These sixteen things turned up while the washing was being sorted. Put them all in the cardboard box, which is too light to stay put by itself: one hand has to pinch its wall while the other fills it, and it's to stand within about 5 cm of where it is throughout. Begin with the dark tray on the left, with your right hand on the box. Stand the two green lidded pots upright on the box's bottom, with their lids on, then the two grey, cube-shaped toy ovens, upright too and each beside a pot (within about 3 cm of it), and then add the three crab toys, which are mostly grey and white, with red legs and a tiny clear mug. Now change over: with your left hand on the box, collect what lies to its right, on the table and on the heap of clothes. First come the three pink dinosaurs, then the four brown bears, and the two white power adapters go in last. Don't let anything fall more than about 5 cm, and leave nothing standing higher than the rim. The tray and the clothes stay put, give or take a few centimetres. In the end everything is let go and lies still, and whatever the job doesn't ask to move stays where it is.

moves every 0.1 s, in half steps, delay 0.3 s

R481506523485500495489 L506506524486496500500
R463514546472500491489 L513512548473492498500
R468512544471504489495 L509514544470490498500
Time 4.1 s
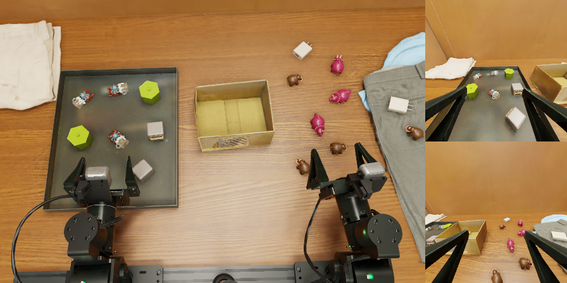C570 R559674314484499599598512516094 L439683310494514599600507505094

R477500549473512489488 L503496550473484495495
R474488557475514488488 L504480560478482494495
R480484552480514491495 L505476555483486494500
R477488555479514492489 L505482555482484492500
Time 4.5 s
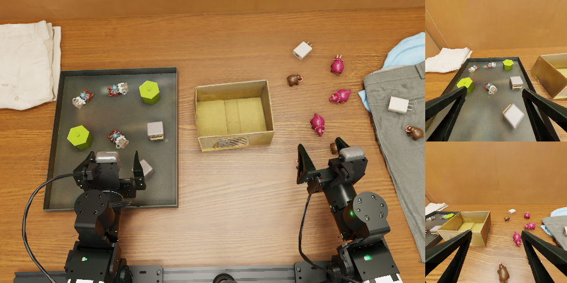C570 R551680320480518596598510519077 L441689316493533594600508505092

R470492559473514492489 L509484563478484491500
R473484553479512495495 L512478557485486492500
R470490553477512497488 L514486558482486492494
R464492558473512495488 L515488563476486492495
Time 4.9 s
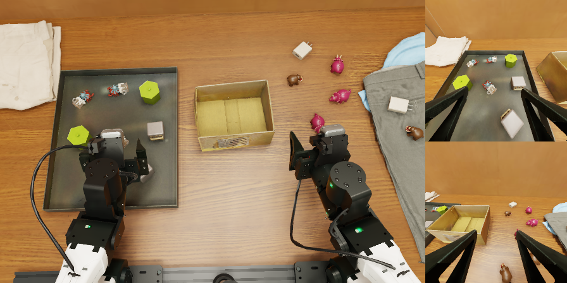C570 R545682327483535592599505516063 L442690324489548587599507509089

R466484554482510498495 L514480561483488491500
R466494554479512498491 L518482566482486490500
R463508554469512496491 L521490571475486488500
R469504546480510499500 L519488561485488490500
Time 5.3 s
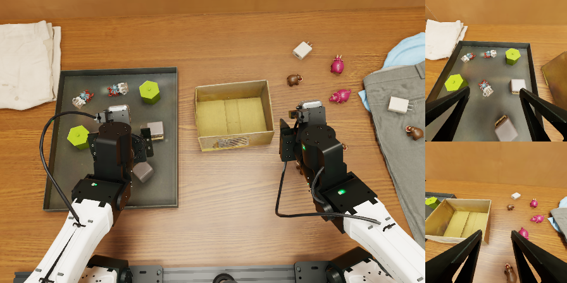C570 R538685337489555583599500513049 L445692334485565574599507513084

R476518539482508501500 L521488563485490490495
R482540533473508501500 L524492563478490488495
R482540531476506501500 L525490564483492488500
R487520521489504505500 L526496569481490485500
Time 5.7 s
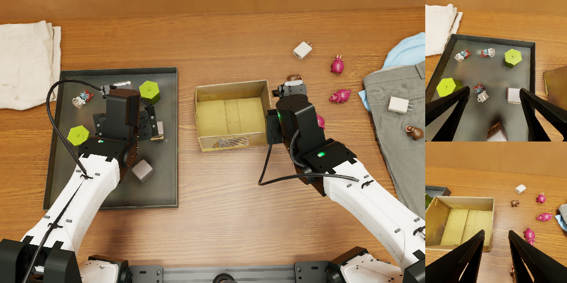C570 R534689342494569572599498510041 L446694341483577561598507518082

R490494512498504507500 L528498573474488484500
R493486513503504506500 L524496566483490485500
R494488511503504506500 L524502560483490485495
R495490510 L518506551481490485495
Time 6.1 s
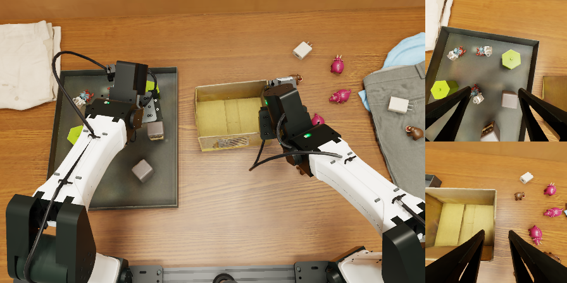C570 R532696345496577564600497509041 L449695351484588545597507521080

R495490510 L517508558482490487500
R494490511 L511518544485490487500
R495490510 L509518533489490488500
R495490510 L508516526490492490500
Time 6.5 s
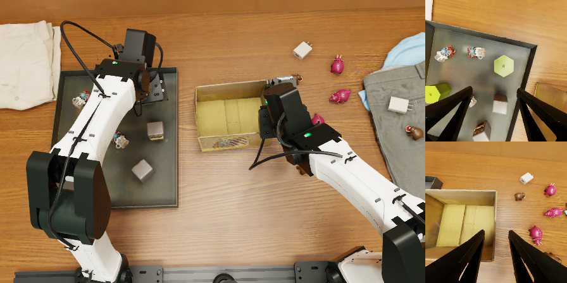C570 R532695345496577564600498509041 L452696357487593534597505524076

R494490511 L505516523492492491500
R494490511 L504514521492494491500
R494492511 L502514520493494493500
R495490510 L502514520493494493500
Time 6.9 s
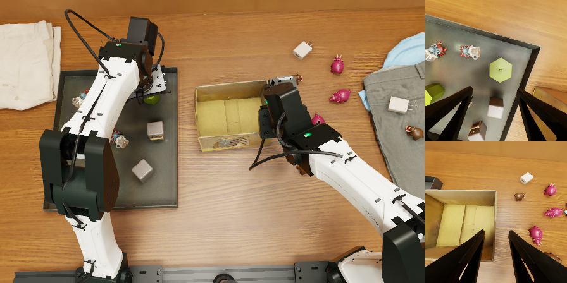C570 R532695345496577564600498509041 L453700361490597524596504526076

R495490510 L504514519493494493500
R494490511 L504510516497494494500
R494490511 L502504514500496494500
R495490510 L501500513
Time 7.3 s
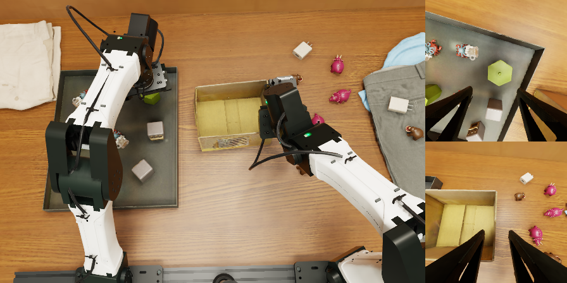C570 R532695345496577564600498509041 L453703363491598519596504528076

R494490511 L500498511
R495490510 L500500511
R494490511 L500500511
R495492510 L500500511
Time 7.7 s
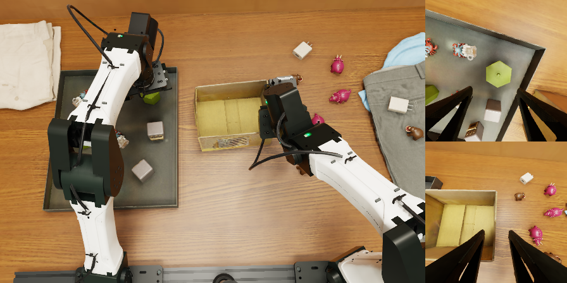C570 R532695345496577564600498509041 L453703363492598518596503528076

R495490510 L500500511
R495490510 L500500511
R495490510 L500500508
R495490510
R495490510
R494492508
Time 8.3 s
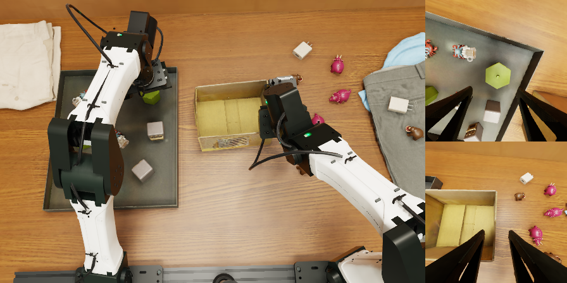C570 R532695345496577564600498509041 L453703364493598519596502529076

R497496506
hold
hold
hold
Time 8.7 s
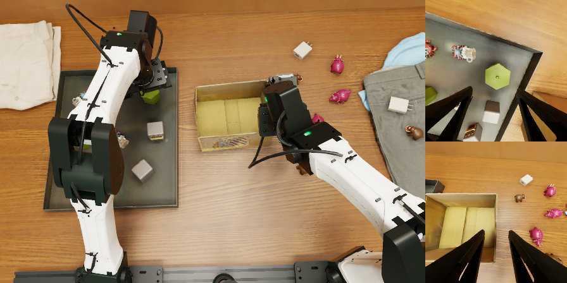C570 R532694346495576565600499508041 L453703365493598519596501529076

R498516507500500500483 L500518506500502500491
R498528510500502500483 L501532510500502500491
R500536508499502499492 L501542513500504500495
R504538502 L498542507
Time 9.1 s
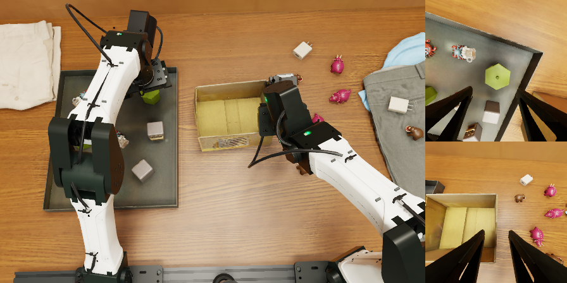C570 R531694346495576565600500508036 L453704365493598518596501529073

R506536497 L499536501497506503500
R507536493 L497534497496506501500
R510538490 L499532496496508501500
R510538490494502497500 L499532496496506501500
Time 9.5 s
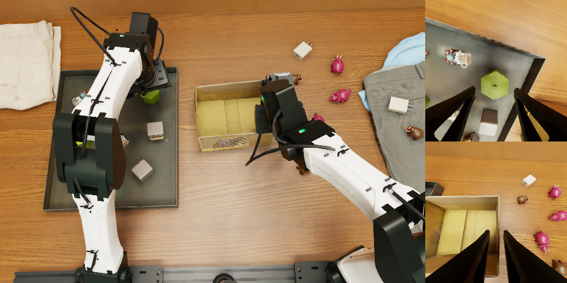C570 R530697349495575566600501507024 L453708368493598520595500530066

R510536490494502497500 L500532494496506501500
R510536490 L500534494496506501500
R510530490 L500528492496506501500
R512526489 L499524487494506503500
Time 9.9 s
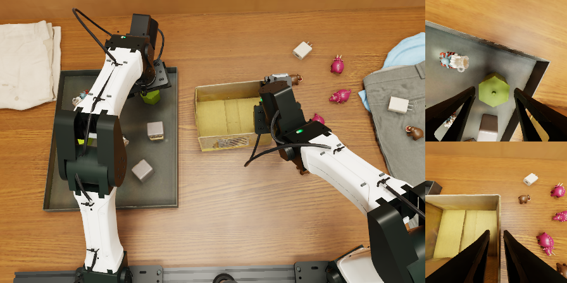C570 R530700350495575566600500507024 L453711369494598520596500529066

R512522489 L499520487494506503500
R512520489 L499520487496506501500
R512520489 L499518487496504501500
R510516490 L499518487496504501500
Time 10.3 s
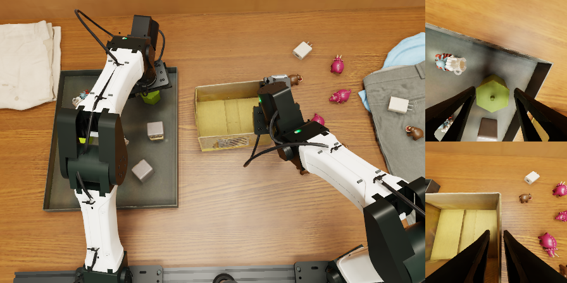C570 R530701350495575566600500507024 L454712370494598520596500528066

R510514493 L499516487496504501500
R510514493 L499516487496504501500
R509512495 L499516487496504501500
R509514495 L499516487496504501500
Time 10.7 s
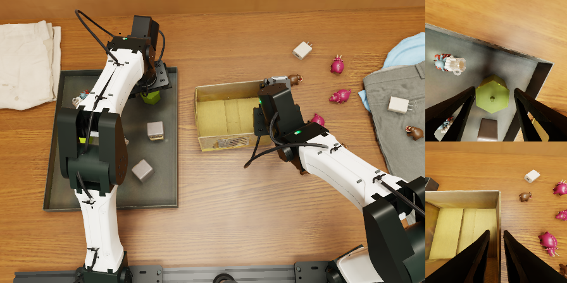C570 R530702349495575565600500507024 L454713370494598520596500528066

R509512495 L499512490
R509512495 L500506494
R509512495
R509512495
R510512493
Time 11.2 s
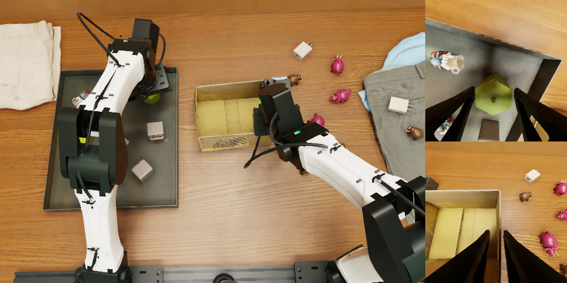C570 R530702349495576565600500507024 L453715368494598519596501526066

R510512493
R509512495
R509510495
R509510495
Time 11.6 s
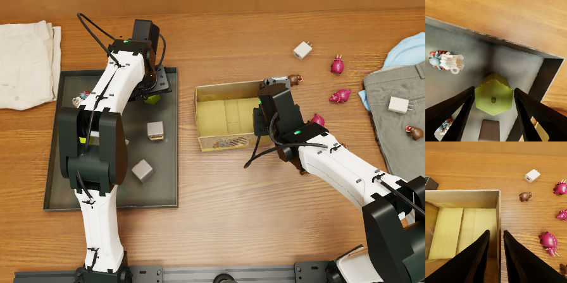C570 R530702349495576565600500507024 L453715368494598518597501526066

R509510495
R509510495
R509510495
R509508495
R506506497
R504502499
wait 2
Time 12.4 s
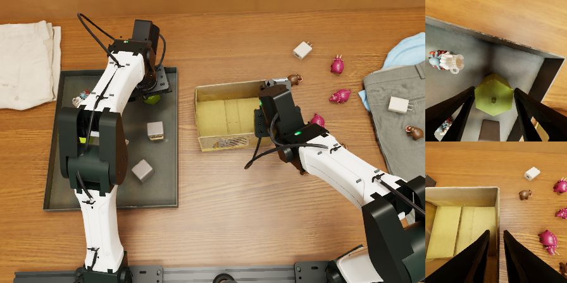C570 R531704348496576564600500507024 L453715368494598518597501526066

R501502499501502499476 L500498500500500500466
R501502499501502499476 L500498500500500500466
R503500500501502499495 L500498500500500500484
L500498500500500500486
L500498500500500500486
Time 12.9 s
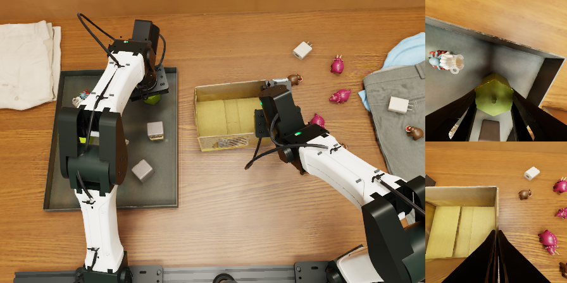C570 R531704348496576565600500507005 L453715368494598518597501526048

L499498501500500500486
L499468499
L500438494
L501408499
L502412517513502499490
L515400519517504498490
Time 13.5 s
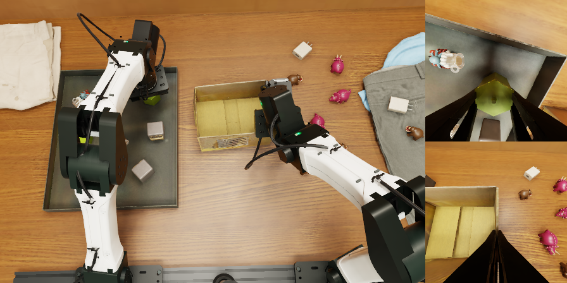C570 R531704348496576565600500506004 L453715365493599513597504526047

L525396509513504499490
L531388504513504499490
L554388504516506499490
L568394499514508498490
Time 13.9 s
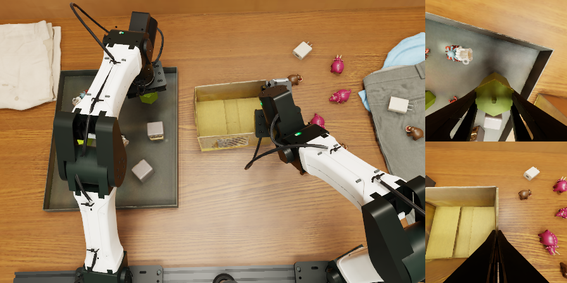C570 R531704349496576565600500506004 L453705364493599512597504525047

L576402497514508498490
L581420492514506498490
L585436488513506496490
L585444483511504498490
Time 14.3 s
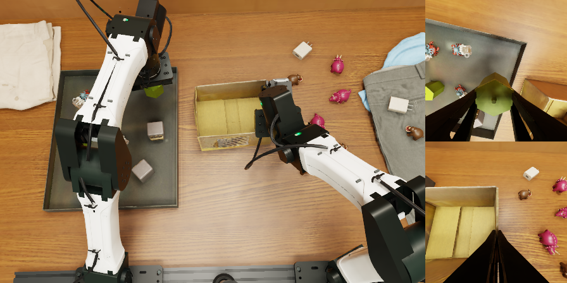C570 R531704349496576565600500506004 L462692363494599514598503520047

L587450481513504496490
L588460483513502496490
L587466478511502498490
L558466486511500498490
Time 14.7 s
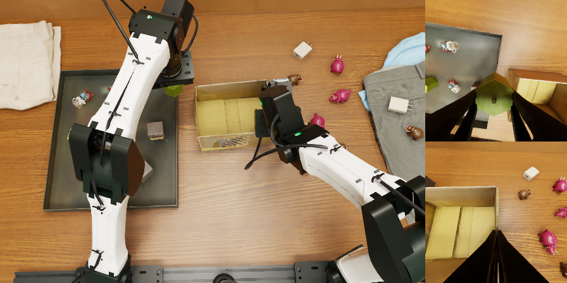C570 R531704349496576565600500506004 L474688360496599515599502514047

L558470489513498499490
L563474488511500500490
L578476484511502500490
L568506491508502500490
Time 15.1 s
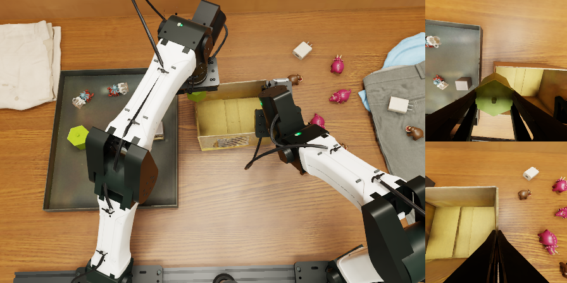C570 R531704349496576565600500506004 L487687356498599517599500510047

L544546500503498503490
L520566506498496507490
L501586504493496510490
L497596506495496510490
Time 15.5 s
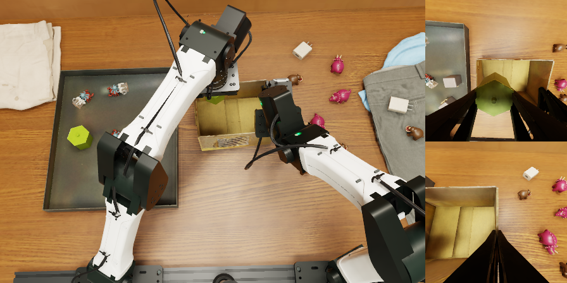C570 R531704349497576565600500506004 L499686354502597522600497506047

L494594505497498508490
L490572501497498508490
L489560502497498508490
L490554507498498507490
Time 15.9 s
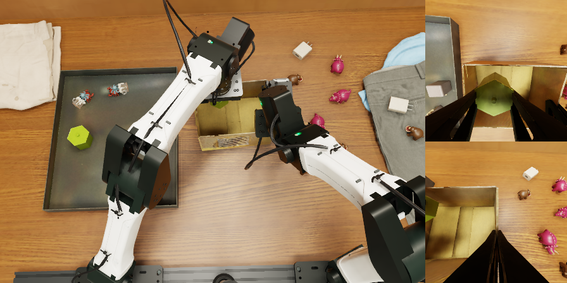C570 R531704349497576565600500505004 L500699355501598521600498507047

L490554507498498507490
L487554504497498508490
L487546504497498508490
L487540504498498507490
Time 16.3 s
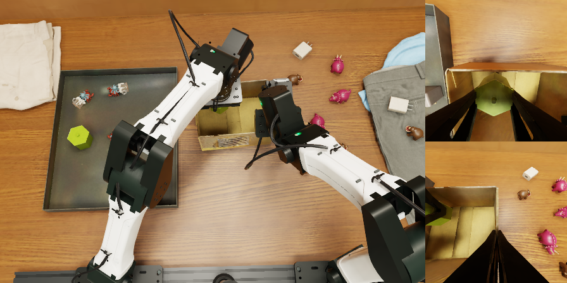C570 R531704349497576565600500505004 L500705356501598521600498507047

L486536505498498507490
L484536504498498507490
L484536507498498507490
L486536505498498507490
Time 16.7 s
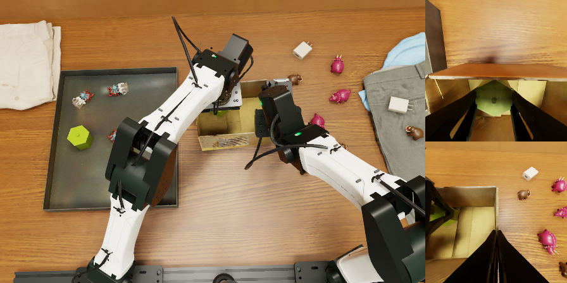C570 R531704349497576565600500505004 L500709356500598520600498507047

L486532505498498507490
L486526502498498507490
L486520502498498507490
L486518502498498507490
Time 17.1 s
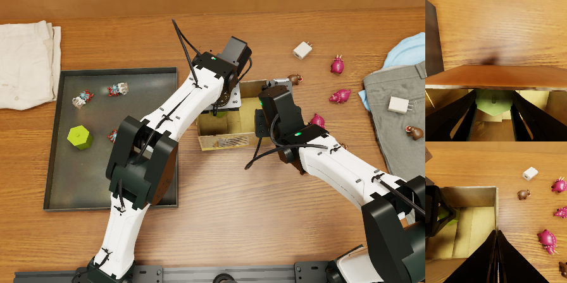C570 R531704349497576565600499505004 L500712356500598520600498507047

L487518504498498507490
L487518504498498507490
L487518504498498507490
L487516504498498507490
L487516504498498507490
L490514504
L490514504
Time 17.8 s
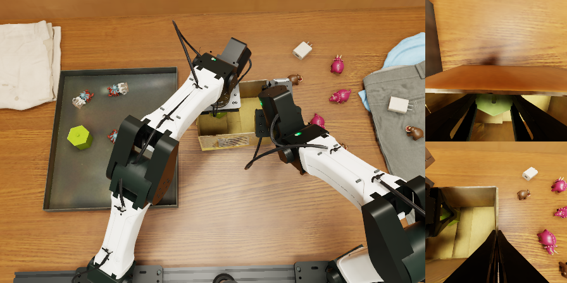C570 R531704349497576565600499505004 L499713356500598520600499508047

L491510503500498506508
L493508501
L494506503500498506514
L496502501500498506508
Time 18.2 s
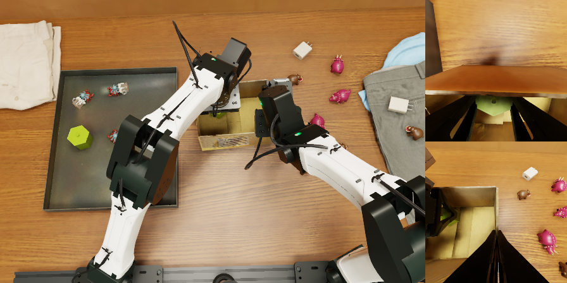C570 R531704349497576565600499505004 L499713356500598520600499508047

L496502501
L497502503
L499474501
L499444499
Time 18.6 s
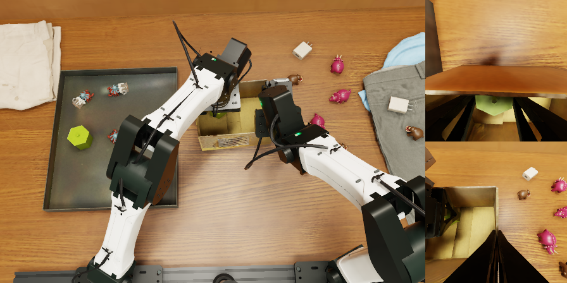C570 R531704349497576565600499505004 L499713356499598519600499508055

L501416501
L507396507508498500500
L503372506513500496500
L499354499514500495500
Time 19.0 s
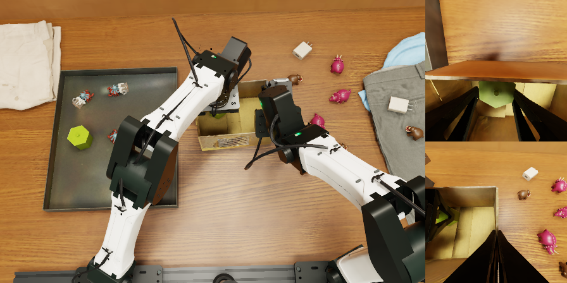C570 R531704349497576565600499505004 L498709354496599515600502508055

L472380494513502493500
L448406494514504492500
L425436485507508496500
L440464488503506497500
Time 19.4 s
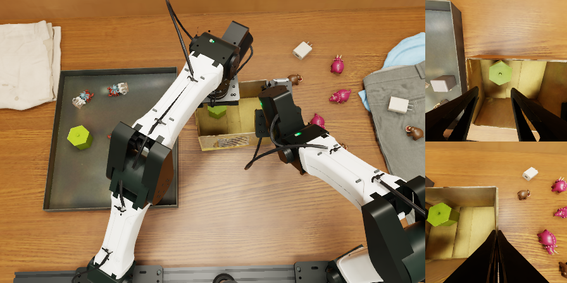C570 R531704349497576565600499505004 L496694352496599515600503507055

L444480484500508497500
L440486480499510496500
L429482474496512496500
L444474484502510496500
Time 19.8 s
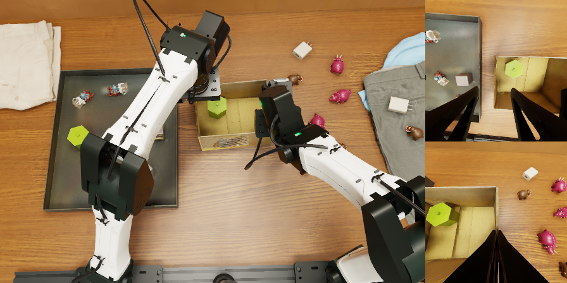C570 R531704349497576565600499505004 L485688351496599516600503507055

L445478486503512494500
L441484481502512496500
L430488475499512496500
L445484483502510496500
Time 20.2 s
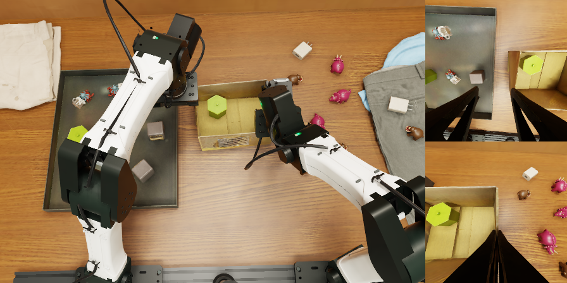C570 R531704349497576565600499505004 L473689348497599513600503503055

L447486484502512496506
L441490481502512496506
L430494478499512496500
L447490484502510496500
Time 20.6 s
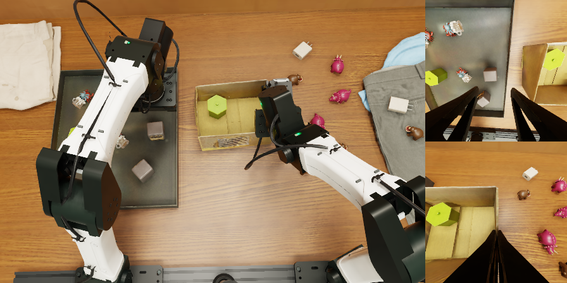C570 R531704349497576565600499505004 L462689345497599510600503500058

L450492484502512496500
L444494481502512496500
L430496478502512496500
L445492486503510497500
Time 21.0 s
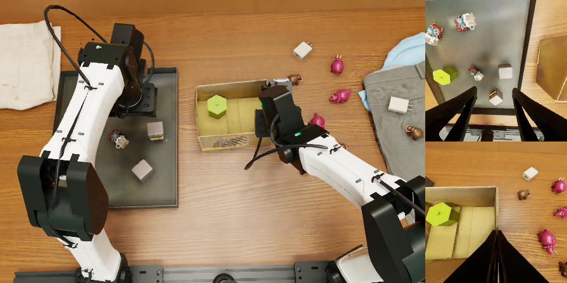C570 R531704349497576565600499505004 L450691342498600507600503497060

L448492486503512497508
L444494484502514496508
L431498480502514496500
L447494484503512497500
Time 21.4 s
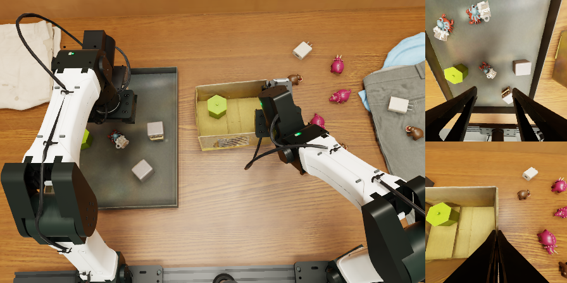C570 R531704349497576565600499505004 L439693339498600504600502495065

L450494484503512497500
L444494484503512497500
L435496484501512499500
L447496487501512499500
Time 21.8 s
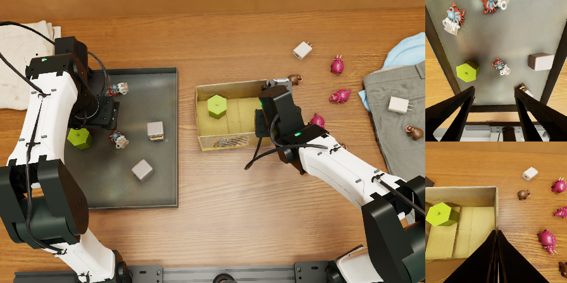C570 R531704349497576565600499505004 L428695336499600502600501492068

L466508493501512499506
L476518498500512500506
L480526499499510499500
L483530497496508498500
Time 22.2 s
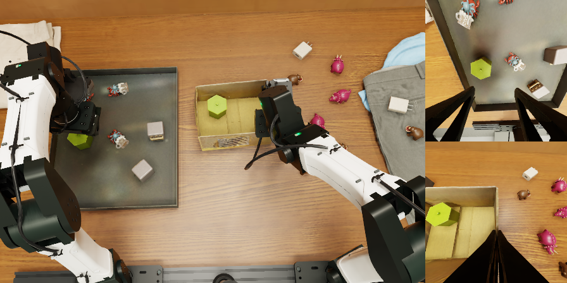C570 R531704349497576565600499505004 L418695333499600501599501488071

L486530497496506498500
L489526497496506498500
L490522498496504498500
L490522498
